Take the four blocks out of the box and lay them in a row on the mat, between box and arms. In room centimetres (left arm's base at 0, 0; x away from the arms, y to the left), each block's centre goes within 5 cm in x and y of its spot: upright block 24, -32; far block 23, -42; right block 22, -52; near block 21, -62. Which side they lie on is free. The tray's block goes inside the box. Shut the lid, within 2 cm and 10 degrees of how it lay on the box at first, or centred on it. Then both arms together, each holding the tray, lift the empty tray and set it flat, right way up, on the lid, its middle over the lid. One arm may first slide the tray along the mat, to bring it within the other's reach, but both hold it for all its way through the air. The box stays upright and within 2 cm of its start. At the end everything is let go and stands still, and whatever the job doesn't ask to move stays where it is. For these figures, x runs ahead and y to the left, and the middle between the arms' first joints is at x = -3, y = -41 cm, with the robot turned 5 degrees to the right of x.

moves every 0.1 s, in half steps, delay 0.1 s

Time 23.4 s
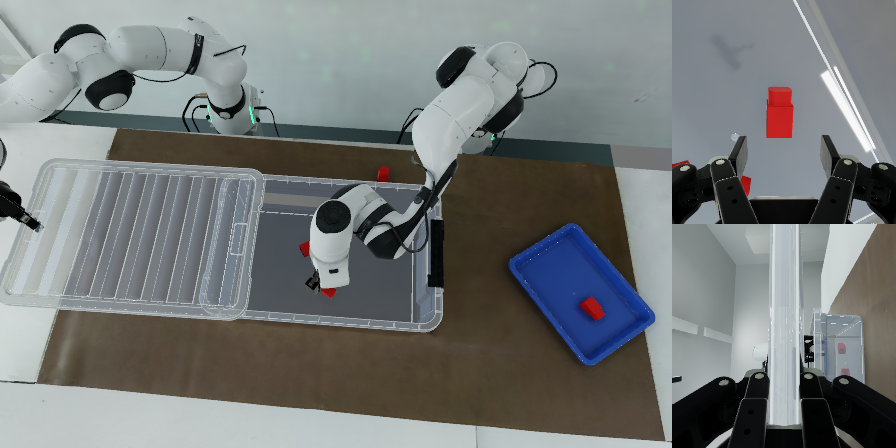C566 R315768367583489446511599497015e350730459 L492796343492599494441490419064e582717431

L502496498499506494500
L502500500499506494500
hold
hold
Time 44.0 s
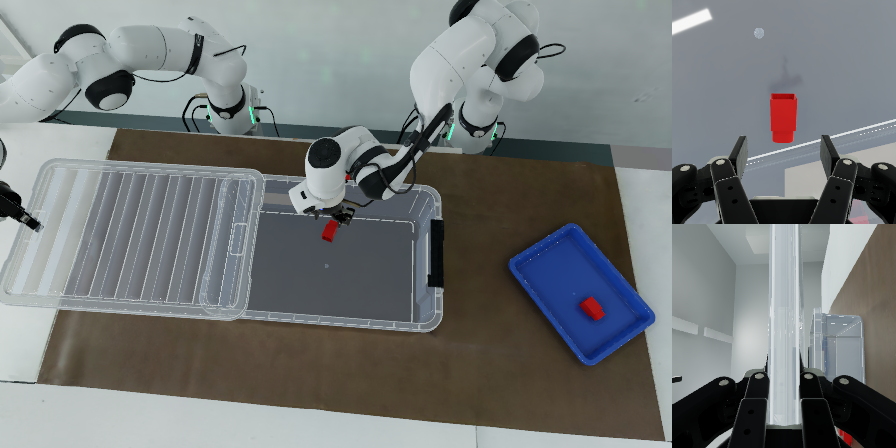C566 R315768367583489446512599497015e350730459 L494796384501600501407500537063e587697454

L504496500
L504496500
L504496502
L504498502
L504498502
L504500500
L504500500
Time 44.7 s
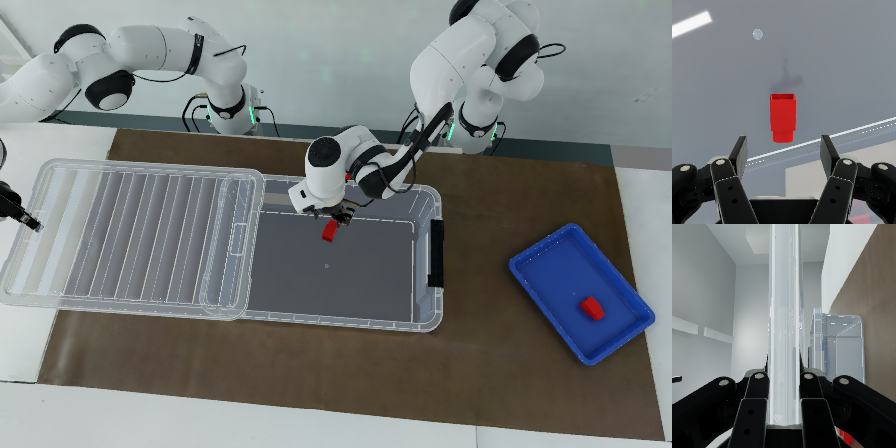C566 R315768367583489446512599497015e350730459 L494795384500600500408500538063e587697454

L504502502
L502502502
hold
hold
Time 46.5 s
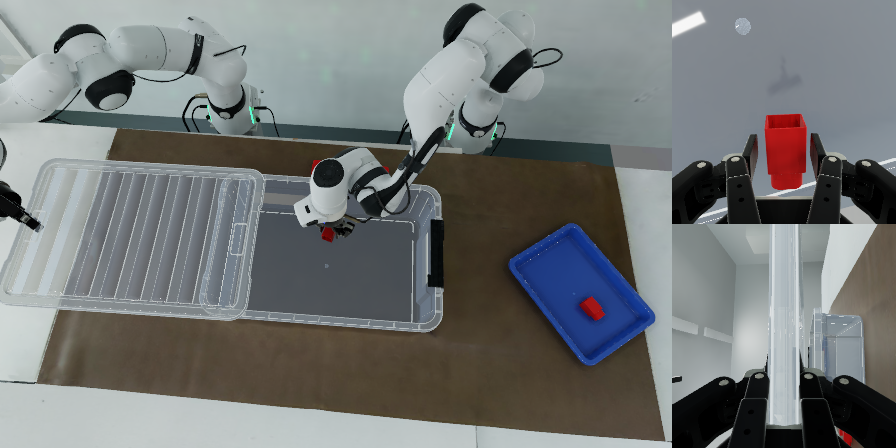C566 R315768367583489446512599497015e350730459 L495816384499600501409499541040e584701448

L491510493500494498467
L493510495500494498468
L491484495500494498468
L491456495
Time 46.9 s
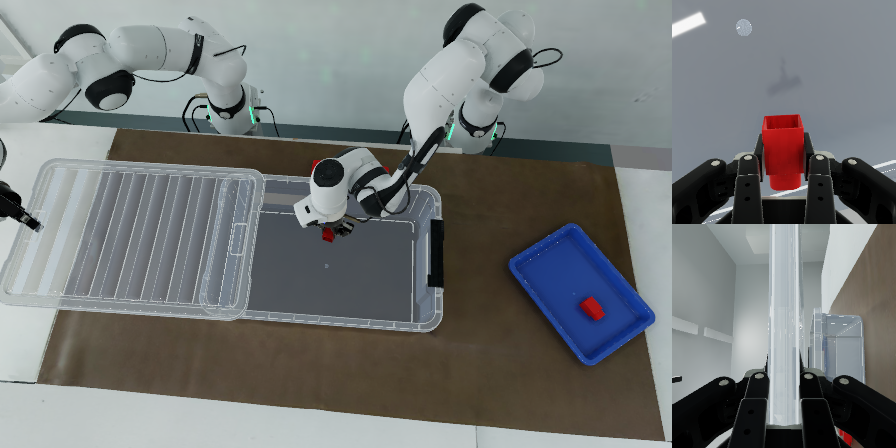C566 R315768367583489446512599497015e350730459 L495816384499600501408499540032e584701448

L493414495
L498378498
L502374504
L501384512
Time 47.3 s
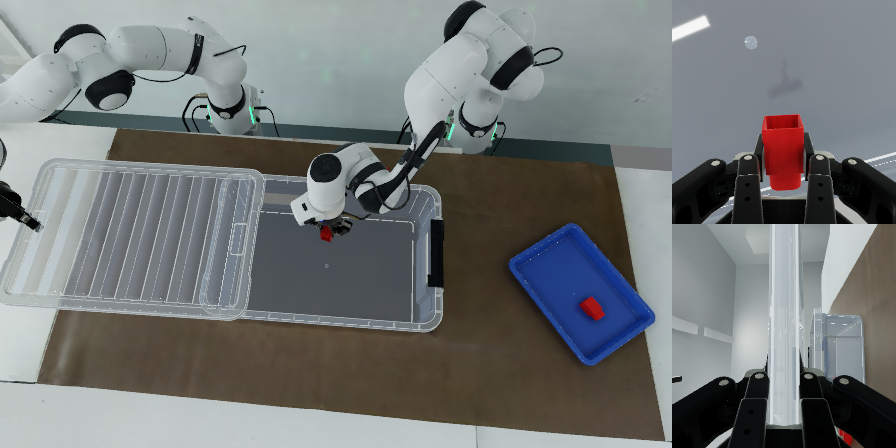C566 R315768367583489446512599497015e350730459 L494807382500600498408500538032e585700449

L500424518
L500460520508500501490
L498486520508502501490
L498494520510502501490
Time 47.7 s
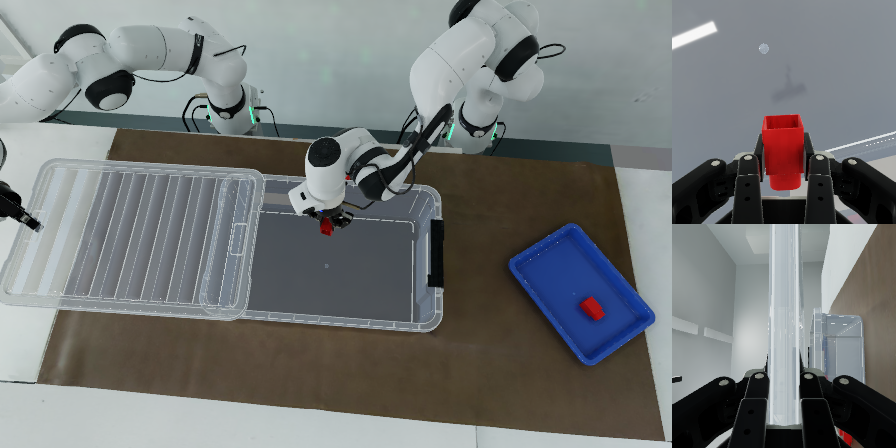C566 R315768367583489446512599497015e350730459 L494796381500600496407502538032e586697453

L498496520510502501490
L498496520510502501490
L497494514508502501490
L497492508
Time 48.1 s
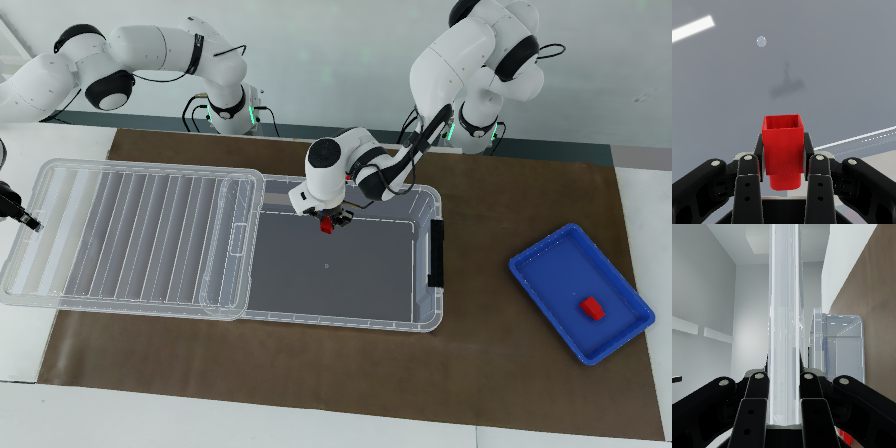C566 R315768367583489446512599497015e350730459 L494796383500600499407501537032e586697453

L498492502
L500494498
L500498498
hold
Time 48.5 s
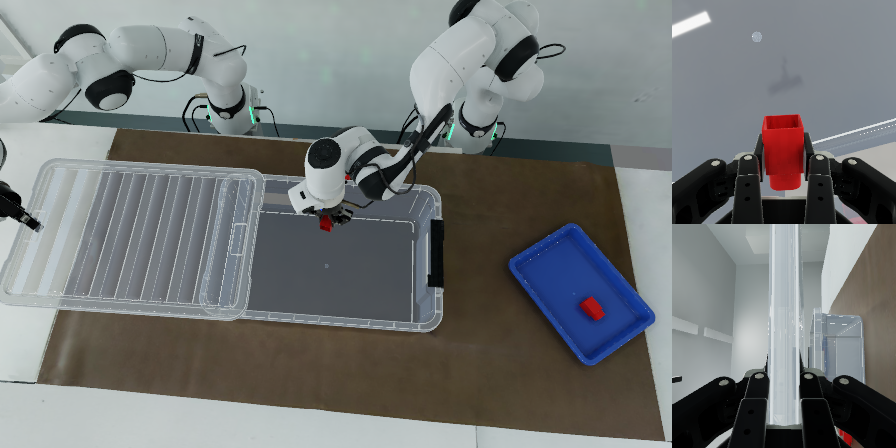C566 R315768367583489446512599497015e350730459 L494795384500600501408500538032e586697453

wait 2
L502470496
L501438492
L501382486
L500336482
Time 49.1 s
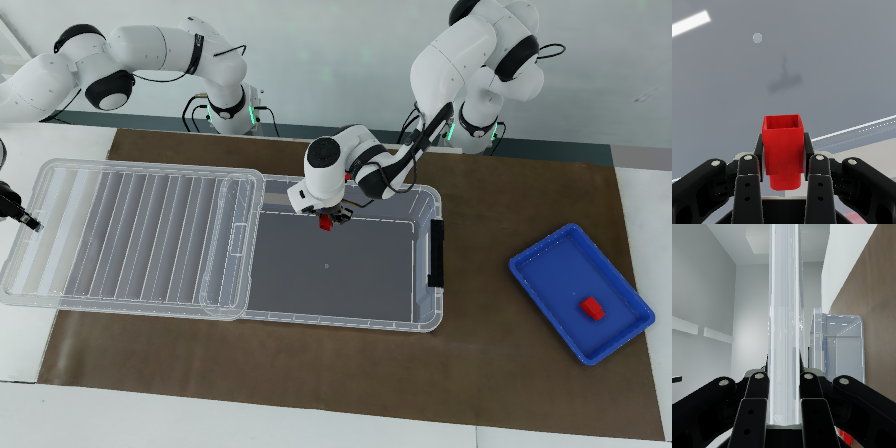C566 R315768367583489446512599497015e350730459 L493791383500600501408500538032e587697454

L478324516498494500490
L457332553498488500490
L427390606498480500490
L404446643498470500490
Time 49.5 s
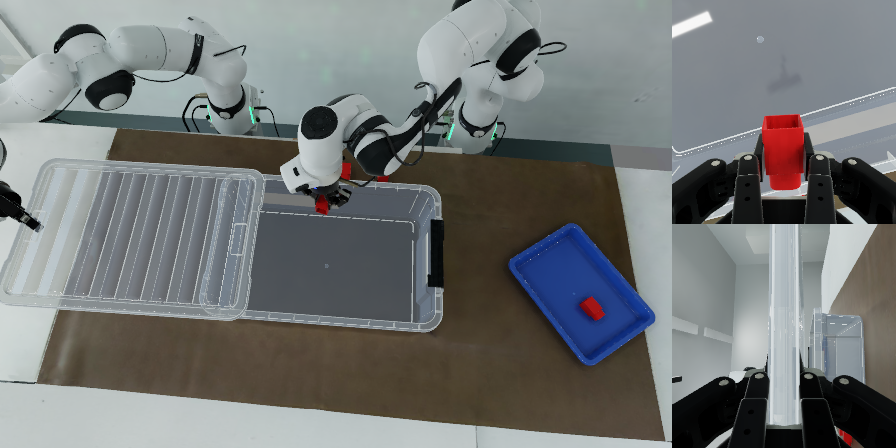C566 R315768367583489446512599497015e350730459 L491765386500600502407499537032e587695457

L394488664498466498490
L395508672498464498490
L401514667498462498490
L404520661496462496490
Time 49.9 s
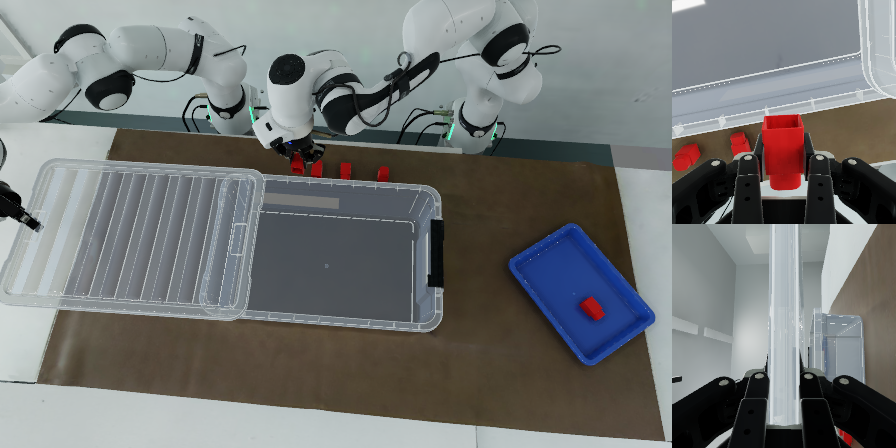C566 R315768367583489446512599497015e350730459 L474760412499600502403498525032e583695462

L417568631496466496490
L428614602494472497490
L451666549494480499490
L469702511494486501490
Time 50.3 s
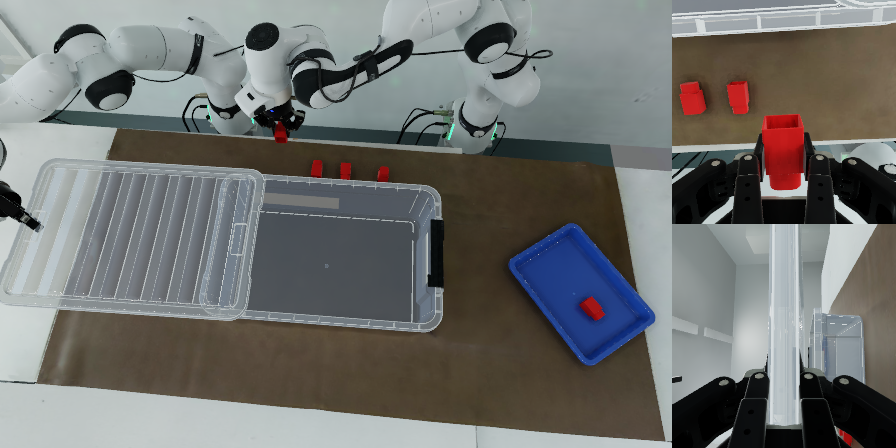C566 R315768367583489446512599497015e350730459 L462767436500600503401500512032e578696466

L487716489492490501490
L498714482492492501490
L501680486490492501490
L501648490490494501490
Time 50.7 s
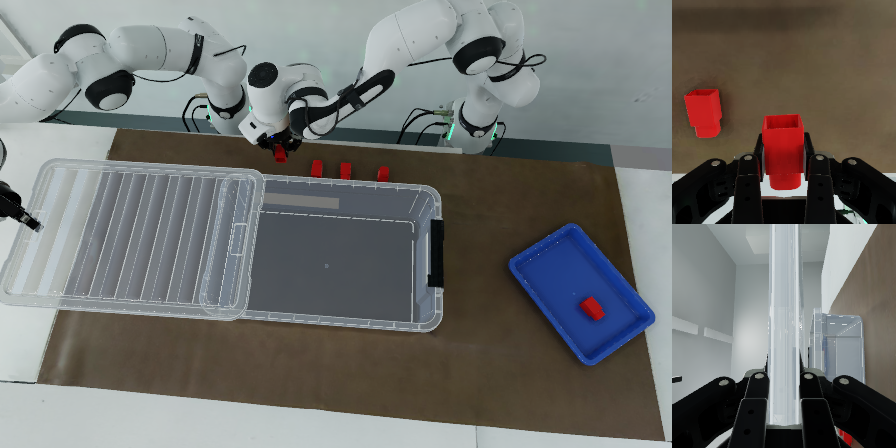C566 R315768367583489446512599497015e350730459 L460798437500600505400500510032e573701462

L499608490490494501490
L497584492490494501490
L495552492490494501490
L493530493488496503490
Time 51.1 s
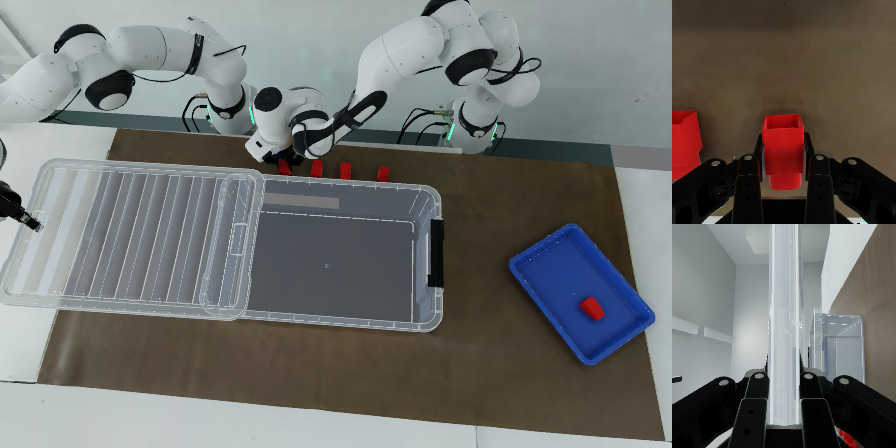C566 R315768367583489446512599497015e350730459 L461815437501600505400501509032e569705458

L493514493488496503520
L495508492488496503520
L495508492490496501520
L497510492490496501514
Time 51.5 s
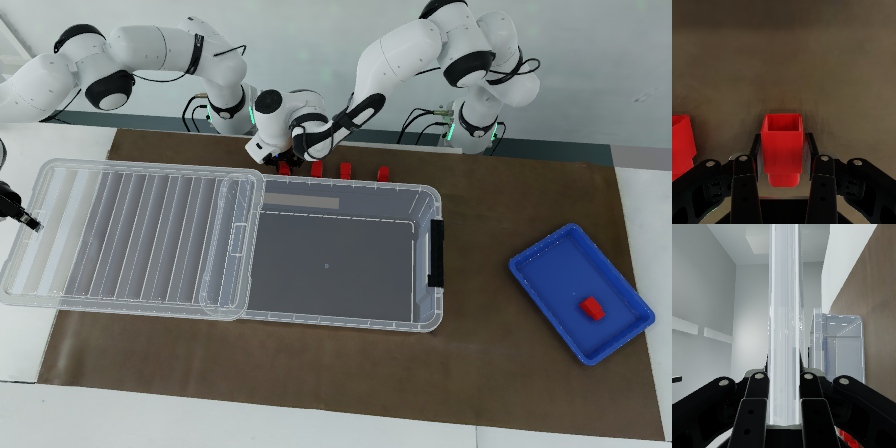C566 R315768367583489446512599497015e350730459 L460816437501600504400500509044e568705458

L497476494492496501500
L500442498494496503500
L502382498
L504332496
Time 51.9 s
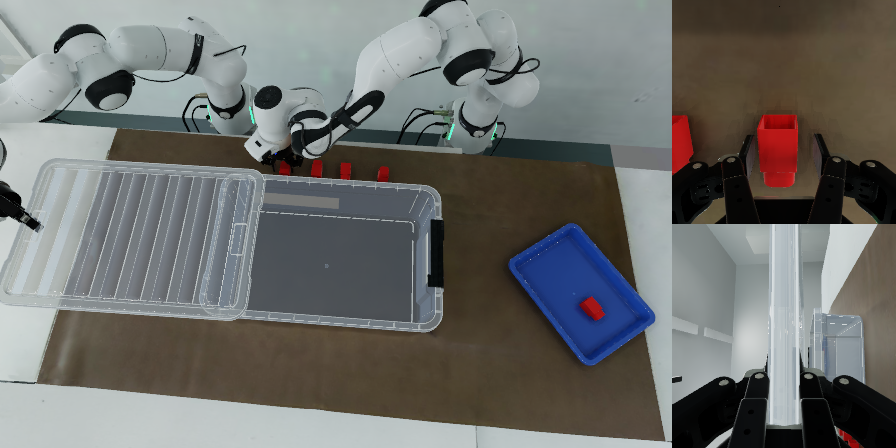C566 R315768367583489446512599497015e350730459 L459814436499600501400499508052e569704459

L510294501
L511278509
L542294496506498497512
L571316483508498497512
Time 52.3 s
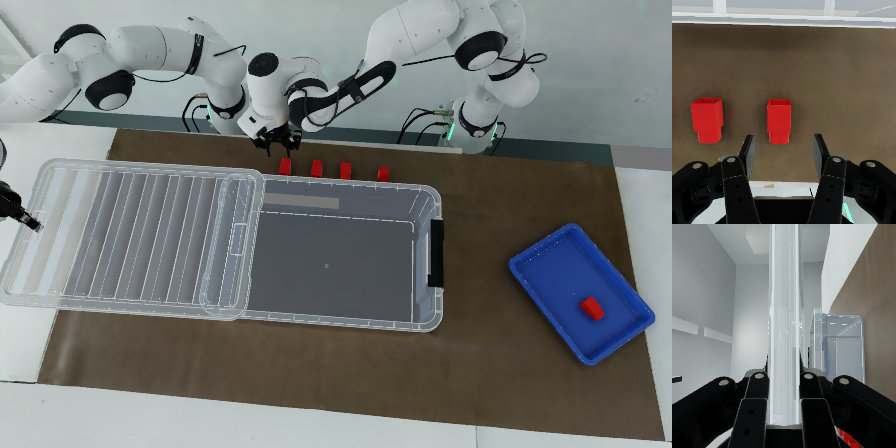C566 R315768367583489446512599497015e350730459 L459786434499600496400499505052e575698465

L620380455510496497511
L658434433510494499500
L687476422510492499500
L705500422510490499500
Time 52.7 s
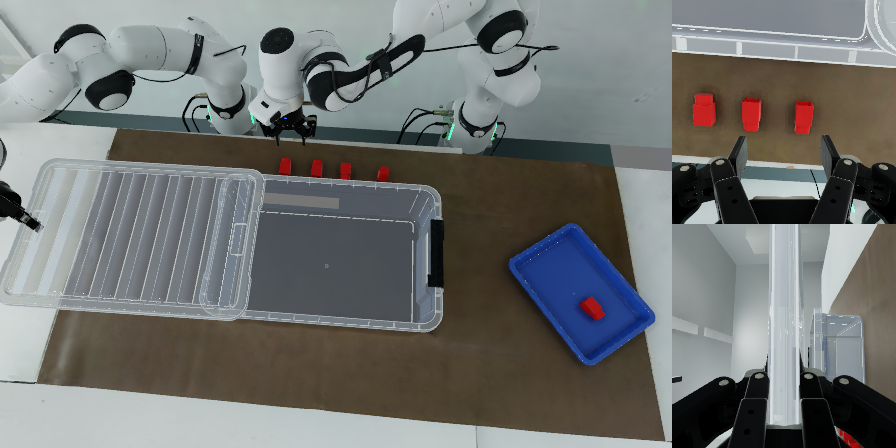C566 R315768367583489446512599497015e350730459 L473766426499600497400499500064e586691470

L708506428506488499500
L704504432504488502500
L699502437502490504500
L695500437503490506500
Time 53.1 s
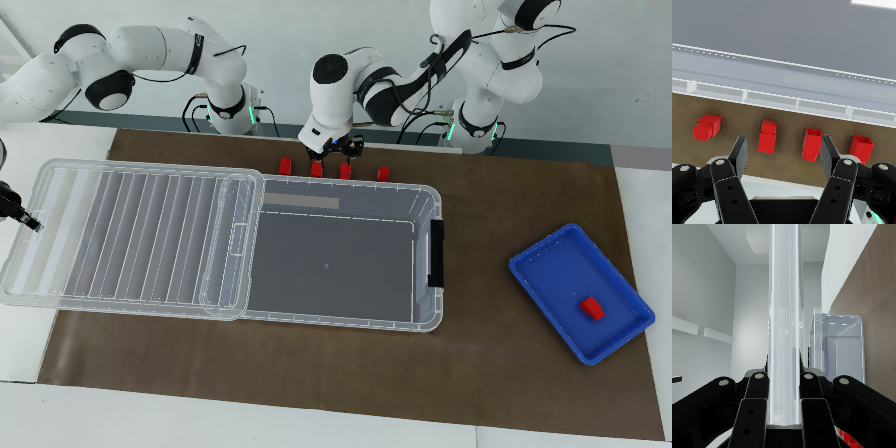C566 R315768367583489446512599497015e350730459 L503766410502600499400502491064e600686478

L690500436503490506500
L686502436505490508500
L682502435505490508500
L678502435503490508500
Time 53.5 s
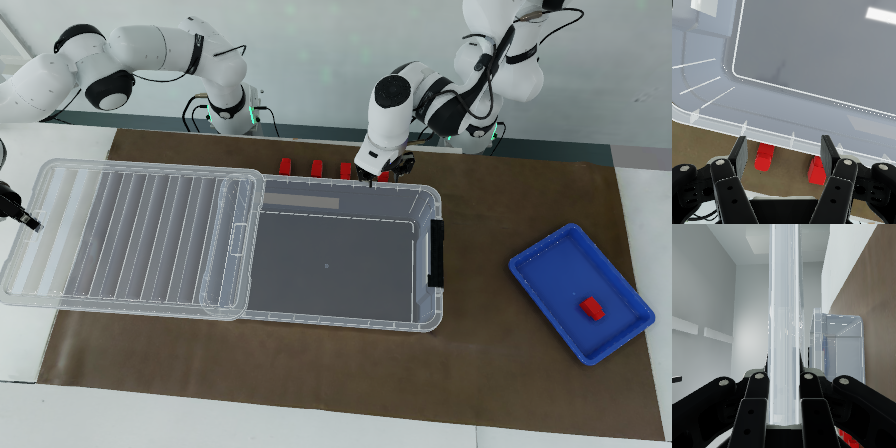C566 R315768367583489446512599497015e350730459 L533766396503600499402503482064e610684487

L674502434503490508500
L674500432503490506500
L673500428501490506500
L675498423500492504500
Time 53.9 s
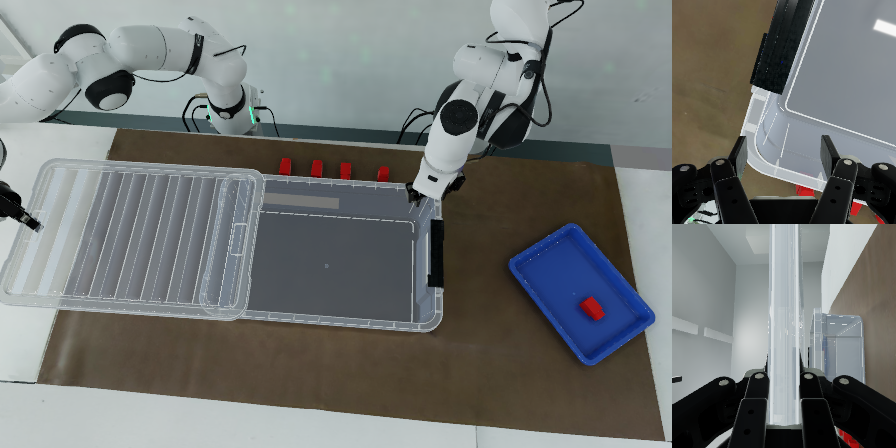C566 R315768367583489446512599497015e350730459 L561767384501600501404501473064e615684490

L677498421498492502500
L677498419498492500500
L674500415500492500500
L673500408502492498500
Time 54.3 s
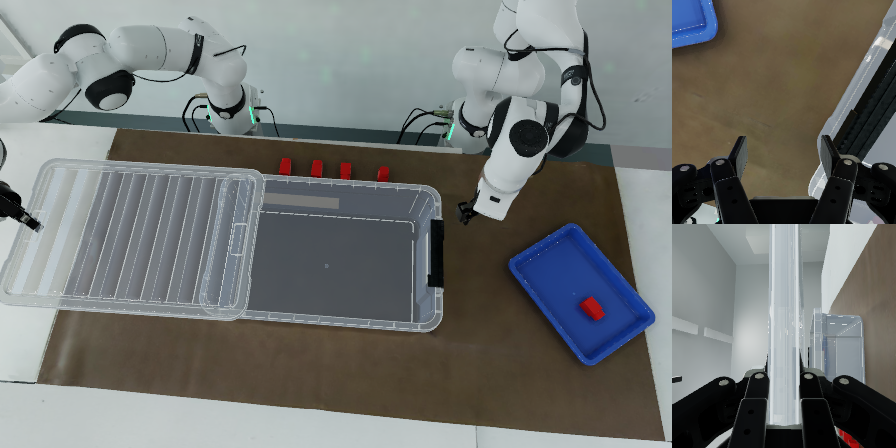C566 R315768367583489446512599497015e350730459 L589766372499600500406499465064e617684488

L674500397502492498500
L674502391502492498500
L675502387502492498500
L677502387504492498500
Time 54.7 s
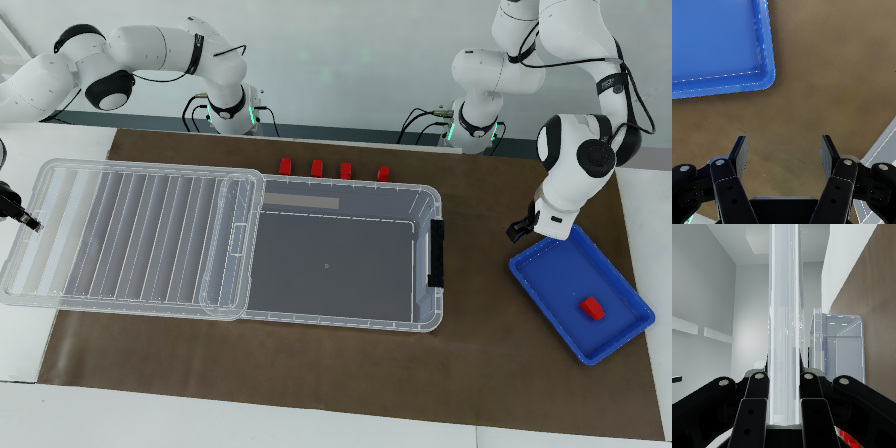C566 R315768367583489446512599497015e350730459 L617766360499600499410499457064e618684480

L675502385504492500500
L673502385504492502500
L669504388504490504500
L669506390507490505500
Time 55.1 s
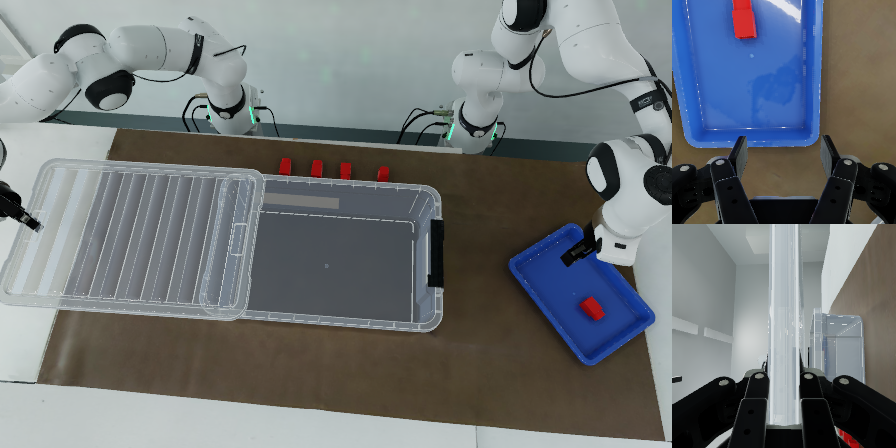C566 R315768367583489446512599497015e350730459 L646766346502600498413501450064e619687464

L644544400507494505500
L623580411505496506500
L572626434505500508500
L533652454503504508500
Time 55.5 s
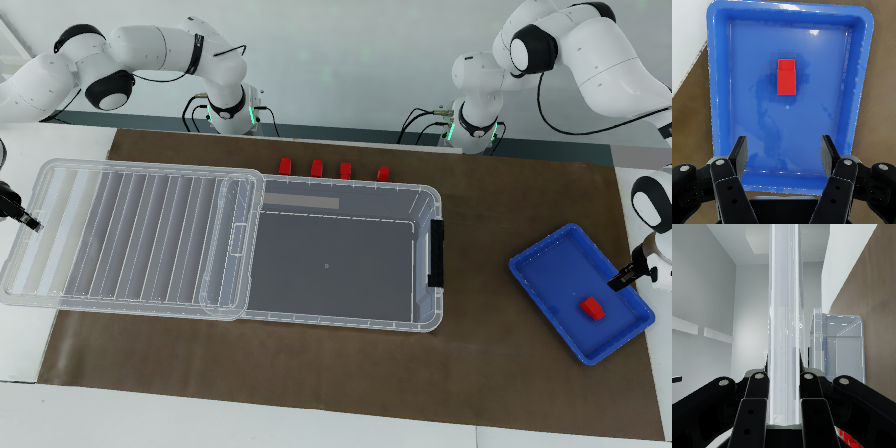C566 R315768367583489446512599497015e350730459 L669773334503600499417502444064e623695447

L507636469501506506500
L494612481499508506500
L489566491497508508500
L487530495497508508500
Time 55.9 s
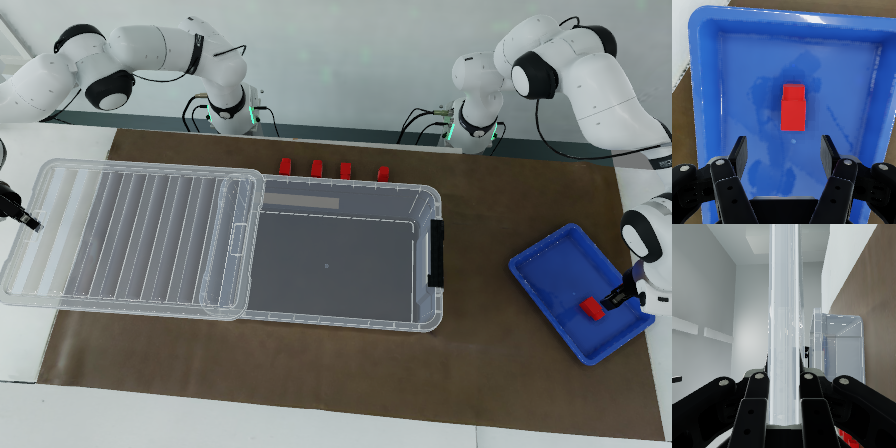C566 R315768367583489446512599497015e350730459 L674793330504600502418504443064e624702437

L488508497497506508500
L487500495497506508500
L487500495497506508500
L487500495497506508500
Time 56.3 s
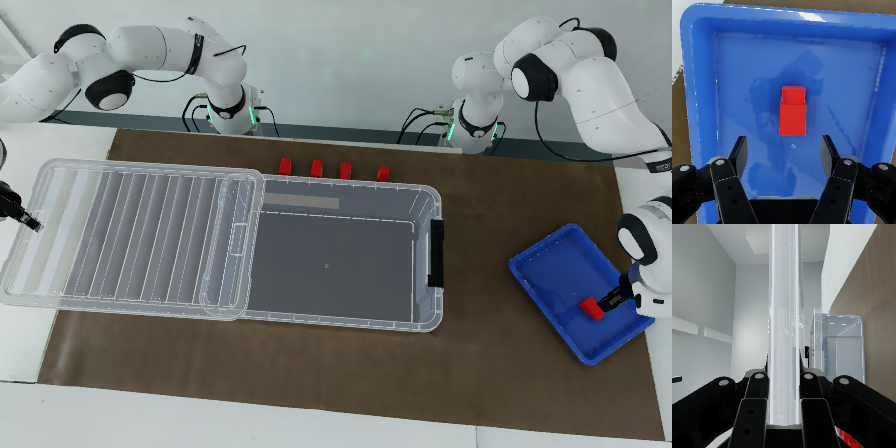C566 R315768367583489446512599497015e350730459 L673796330503600502418504443064e624702437

L492500497497506508500
L496500498499504506500
hold
hold
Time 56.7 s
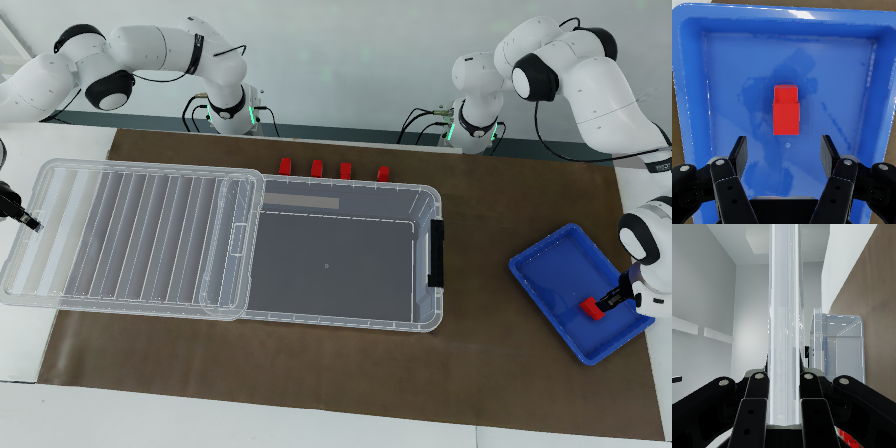C566 R315768367583489446512599497015e350730459 L672796330500600500416500446064e625702437

hold
L496496500
hold
hold
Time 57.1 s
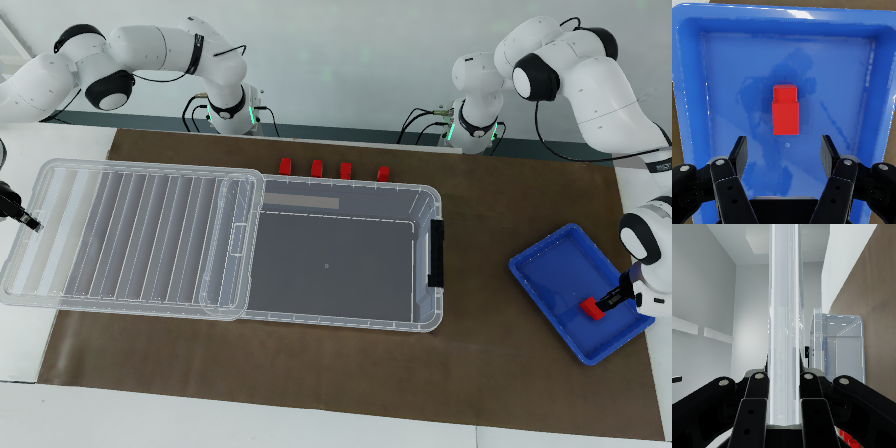C566 R315768367583489446512599497015e350730459 L672796329500600500416500446064e625702437

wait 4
L502524500
L502546498
L504574496
L505596491
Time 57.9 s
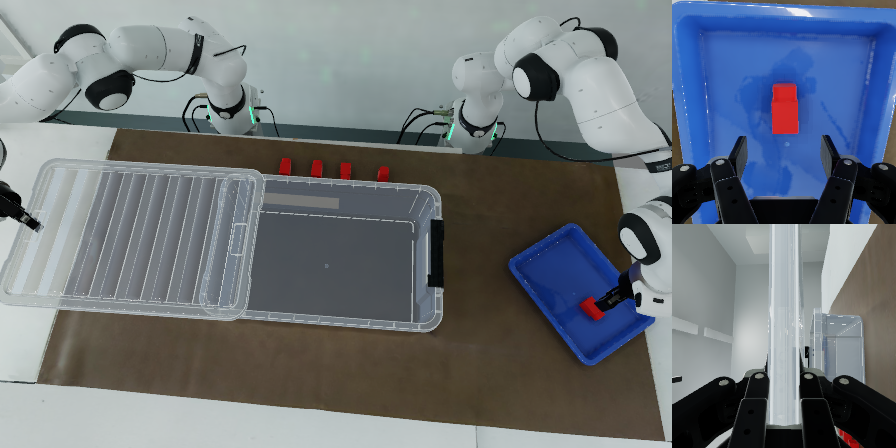C566 R315768367583489446512599497015e350730459 L672797330499600501416500446064e625703436

L507604487
L507604487
L507590489
L507578491
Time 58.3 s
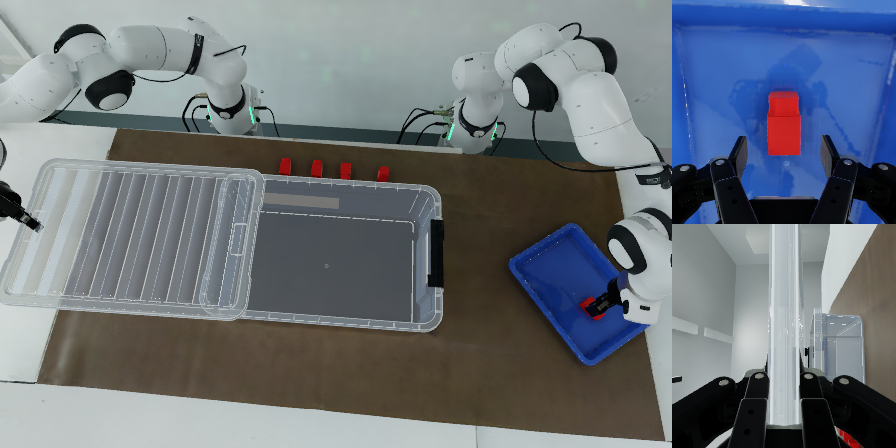C566 R315768367583489446512599497015e350730459 L672810329499600502416500445064e625706433

L507552493496500498460
L507532493496500498460
L505518493496500498460
L505512493496502498460
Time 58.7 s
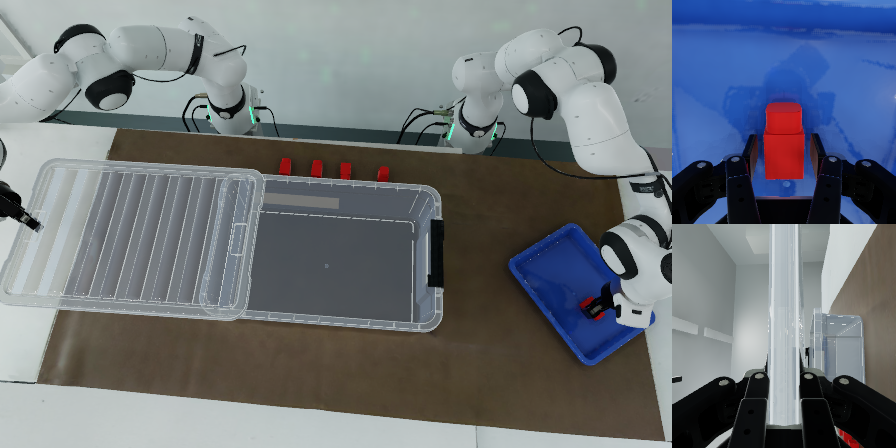C566 R315768367583489446512599497015e350730459 L672816329499600502417500445040e626708430

L505512493496502498467
L505512493496502498468
L504484496498500498468
L502458498498500498468
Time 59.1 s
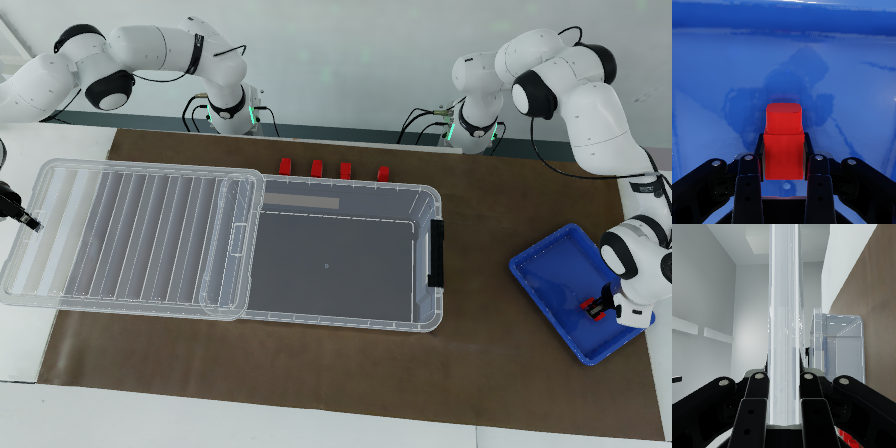C566 R315768367583489446512599497015e350730459 L672816329499600501416500445031e626708431

L502416500
L502376500
L501370506
L503382512
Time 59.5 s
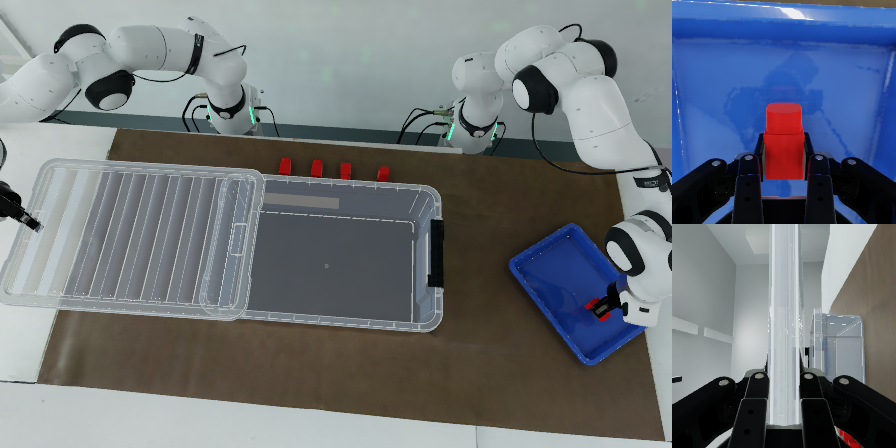C566 R315768367583489446512599497015e350730459 L672807327499600498416498446031e625706433

L506424515506500497490
L510462515508500495490
L512488515508500495490
L511496513508500495490
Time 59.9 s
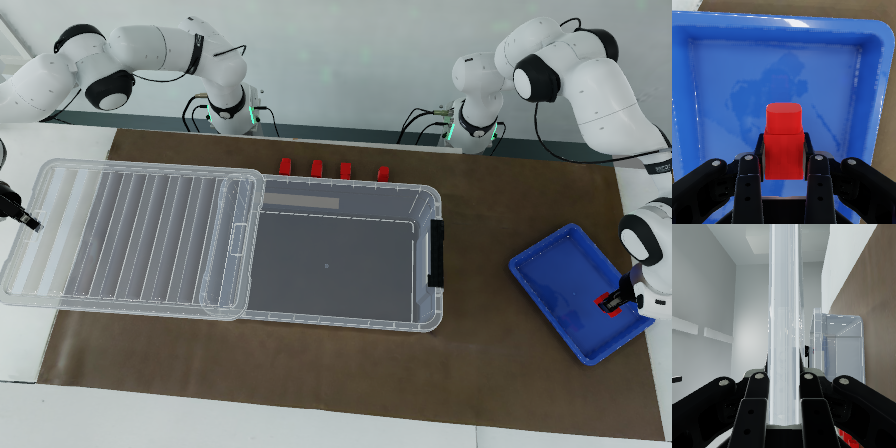C566 R315768367583489446512599497015e350730459 L671796327497600497416496446031e625703436

L511496513508500495490
L509496513508500495490
L509496509508500495490
L507494505506498495490
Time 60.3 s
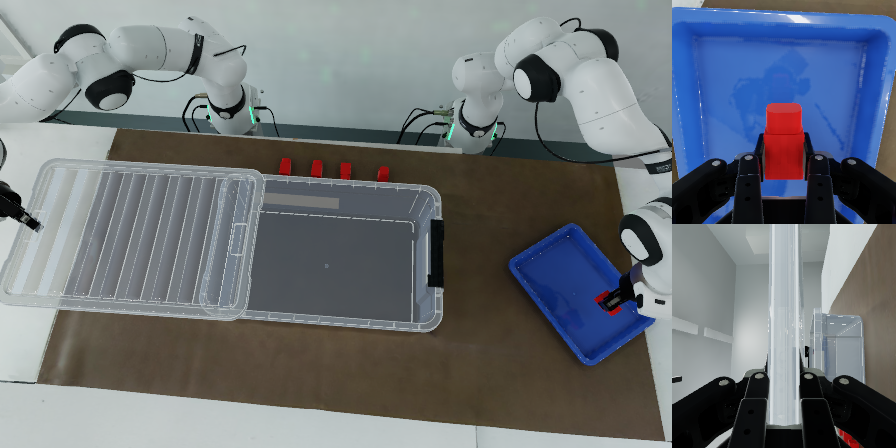C566 R315768367583489446512599497015e350730459 L672796328498600499416498446031e625703436

L504494500
L504498498
L500502496
L500504496
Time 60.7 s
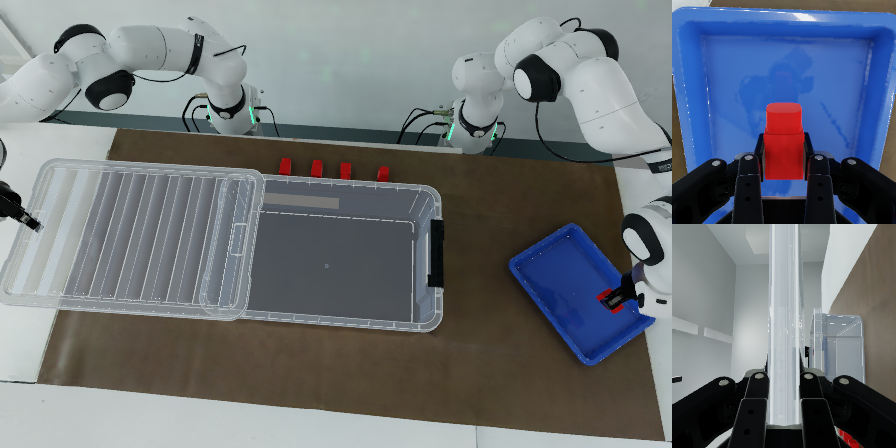C566 R315768367583489446512599497015e350730459 L673795329499600500416500446031e625703436

L500504496
L498502498
L498500498
hold
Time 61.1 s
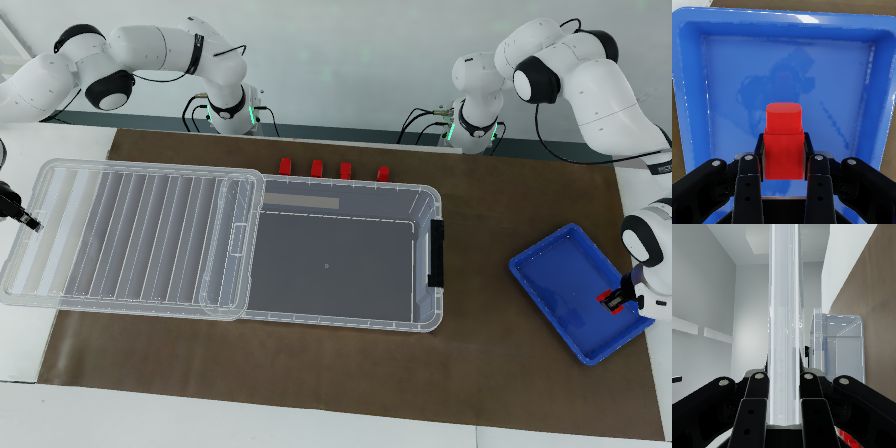C566 R315768367583489446512599497015e350730459 L673796328500600501416500445031e625703436

hold
hold
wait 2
L500468502
L500436502
